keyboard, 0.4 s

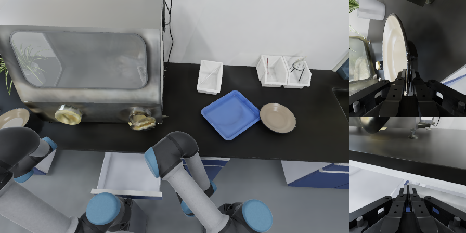R 1 1118 393, -34 30 89, 93 0 36, 1. L -847 961 473, -44 58 68, 40 81 -43, 7. Camera 1069, 2 85 53, 100 -2 0

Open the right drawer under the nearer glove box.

R> d1 f7 w25 i1 j1 x1 L> x7
